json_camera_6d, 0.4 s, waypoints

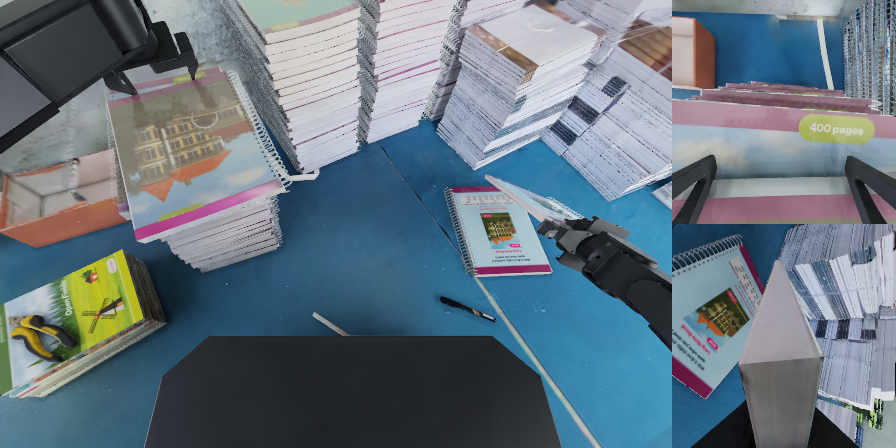R 479 5 621, 15 -43 89, 36 -82 -45, 18. L -321 -262 554, -13 20 97, 90 -38 20, 100. Base. Camera 784, 0 -49 -87
{"right": {"position": [0.479, 0.005, 0.621], "rotation": [-0.923, -0.384, -0.030, 0.356, -0.819, -0.450], "gripper": 0.018}, "left": {"position": [-0.321, -0.262, 0.554], "rotation": [-0.410, -0.902, 0.134, 0.902, -0.380, 0.205], "gripper": 0.100}, "base": [0.000, 0.000, 0.000]}

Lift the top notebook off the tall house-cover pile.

{"right": {"position": [0.468, 0.007, 0.652], "rotation": [-0.969, -0.239, 0.067, 0.171, -0.838, -0.517], "gripper": 0.000}, "left": {"position": [-0.302, -0.256, 0.539], "rotation": [-0.388, -0.900, 0.201, 0.916, -0.352, 0.193], "gripper": 0.100}, "base": [0.000, 0.000, -0.001]}
